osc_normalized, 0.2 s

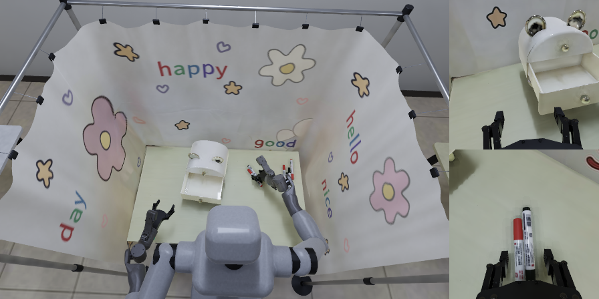R 518 -155 47, 53 37 -77, 57 -82 0, 50. L 266 327 209, 93 -27 -25, -28 -96 -2, 72. Camera -86 38 1427, 49 0 -87, 3 -100 1

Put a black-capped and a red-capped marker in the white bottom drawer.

[0.016, 0.008, -0.064, 0.000, 0.000, 0.000, -0.38, 0.000, 0.000, 0.000, 0.000, 0.000, 0.000, -1.00]
